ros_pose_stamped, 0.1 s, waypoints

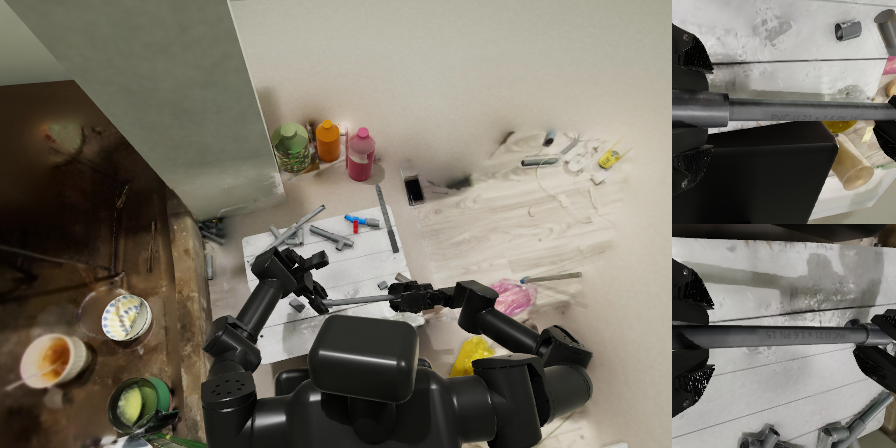R 315 -150 142, 21 58 -79, 97 0 25, 20. L 313 74 137, -44 -49 -75, -86 0 50, 29. Camera 57 43 1509, 37 -2 -93, -9 -100 -1
right_pose: {position: {x: 0.3146, y: -0.1502, z: 0.1423}, orientation: {x: -0.640, y: -0.697, z: -0.299, w: 0.127}}
right_gripper: {position: 0.0205}
left_pose: {position: {x: 0.3127, y: 0.0745, z: 0.1366}, orientation: {x: 0.709, y: -0.612, z: -0.004, w: 0.351}}
left_gripper: {position: 0.0292}

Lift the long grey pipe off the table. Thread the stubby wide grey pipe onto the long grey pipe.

right_pose: {position: {x: 0.3150, y: -0.1495, z: 0.1428}, orientation: {x: -0.643, y: -0.695, z: -0.296, w: 0.124}}
right_gripper: {position: 0.0001}
left_pose: {position: {x: 0.3133, y: 0.0254, z: 0.1380}, orientation: {x: 0.707, y: -0.611, z: -0.003, w: 0.356}}
left_gripper: {position: 0.0000}
